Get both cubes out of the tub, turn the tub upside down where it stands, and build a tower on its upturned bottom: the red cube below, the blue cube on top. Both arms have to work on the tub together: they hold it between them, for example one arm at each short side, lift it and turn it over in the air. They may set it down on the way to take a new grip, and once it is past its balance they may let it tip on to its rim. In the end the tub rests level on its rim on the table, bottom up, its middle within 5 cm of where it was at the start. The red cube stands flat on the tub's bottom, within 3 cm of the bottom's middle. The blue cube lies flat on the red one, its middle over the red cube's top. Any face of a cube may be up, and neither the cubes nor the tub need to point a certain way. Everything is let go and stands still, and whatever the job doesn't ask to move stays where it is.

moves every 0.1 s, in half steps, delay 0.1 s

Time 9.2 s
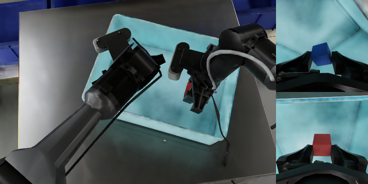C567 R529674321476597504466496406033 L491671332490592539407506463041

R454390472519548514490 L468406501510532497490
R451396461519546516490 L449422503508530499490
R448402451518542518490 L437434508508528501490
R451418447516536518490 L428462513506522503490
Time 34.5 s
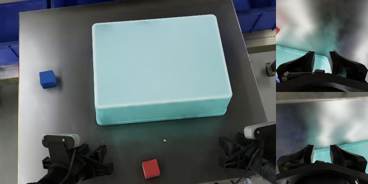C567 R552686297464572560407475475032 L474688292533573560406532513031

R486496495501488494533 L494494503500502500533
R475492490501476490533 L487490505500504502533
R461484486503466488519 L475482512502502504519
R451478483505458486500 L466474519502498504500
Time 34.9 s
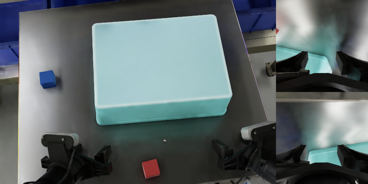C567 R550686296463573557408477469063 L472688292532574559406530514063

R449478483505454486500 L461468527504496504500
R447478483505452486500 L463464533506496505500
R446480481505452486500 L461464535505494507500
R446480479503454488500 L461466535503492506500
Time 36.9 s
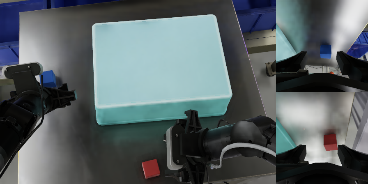C567 R514679284446584503501504400064 L444680326496582558401505486064

R473482463491474505500 L483476531505492507500
R475482464491474505500 L485474531505494507500
R477482464491478505500 L485474527505492507500
R483482464489482505500 L488474519506494505500
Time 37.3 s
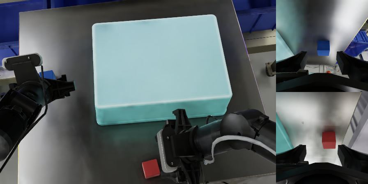C567 R511679284447585497514505401064 L442680330491581558402502482064

R483480464489486505500 L490474517506496505500
R483480466489486505500 L492472517506498505500
R483480466491486505500 L492470519506498505500
R483480466491486505500 L492470519506496505500
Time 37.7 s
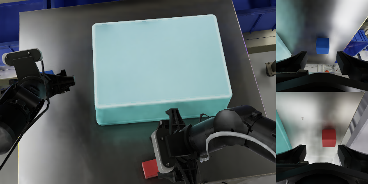C567 R508679283447585494520505402064 L441680333489581558402501480064

R487480467491488505500 L493470513506498505500
R493482469489492505500 L495472508506498503500
R497482470489494505500 L496472504506498503500
R497482470489494505500 L496472504506500503500
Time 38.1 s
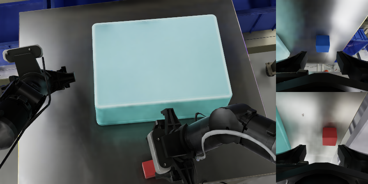C567 R507679283448585493523506403064 L441680335488581558402500479064

R497480468489494505500 L496472502
R497480468489494505500 L496470502
R496482474491496505500 L496474502
R495482484495498506500 L496476502
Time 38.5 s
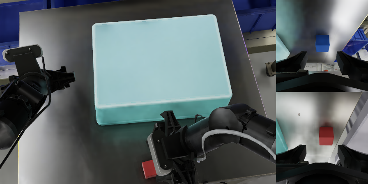C567 R507678281448585489525502403064 L441679335487580558402500479064

R497488492 L498482502
R499494494 L500490500
hold
hold
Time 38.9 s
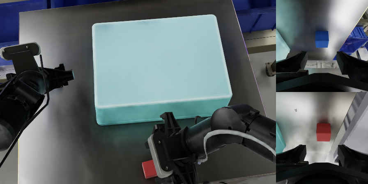C567 R506676280446583488525502403064 L440677335487579559402500479064

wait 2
R492520503502500502500 L499518510502498500500
R483540506504500504500 L496536520506498501500
R486558503 L500556520
R491574505500504498500 L503576512498500496500
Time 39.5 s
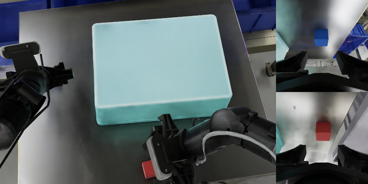C567 R505678279444582487527503404064 L440678337486577562402499479064

R500564500498504496500 L502570500494500495500
R504552498497502494500 L499558494492500497500
R506534497497500494490 L495538491492498499490
R506522497499500494490 L493526491494496499490
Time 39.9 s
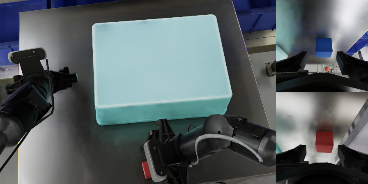C567 R504686279444582488525503403062 L441685339487578562402500480062

R511518493497500494460 L493522491494496499460
R513518491495500493465 L491522489492496499465
R517492490493502491480 L491508485490496499480
R521464490491502489488 L492494481490496501487
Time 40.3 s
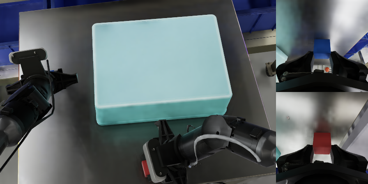C567 R504687279445582488525502403033 L441686339487578561402499481033

R520426504491514489488 L496464482490500501487
R514394525495526493488 L499432486492502501487
R512388549496540498490 L517410494498514502490
R512392567500548500490 L528408497502522500490
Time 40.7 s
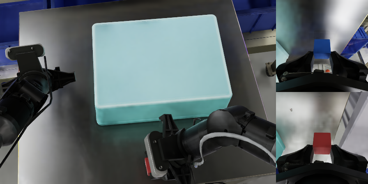C567 R505674280446584488517497402033 L440679337487580558402497483033

R515398582504552502490 L542414498502532502490
R516400592506552505490 L550418499502534502490
R516406606510554505490 L558422497502536500490
R516412614512554505490 L562426498504538498490
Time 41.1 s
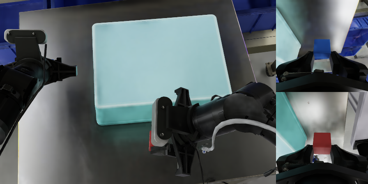C567 R507658290445583502492497400033 L446665337495580560400494500033

R514430614514550505490 L560438500502534496490
R512446612512546503490 L558448501503530494490
R508460607512540503490 L554456501503526494490
R508474611510540501490 L556462501503526492490
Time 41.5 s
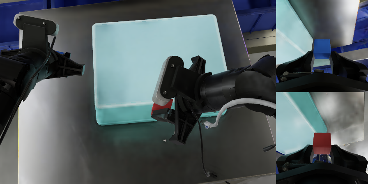C567 R509647305446582518468500405033 L455655336506580559402493519033

R507480617510542501490 L560464504501526492490
R506484613510540501490 L558466503501524490490
R506492613510540503490 L562474506499526490490
R505496615510540503490 L566484506497526490490
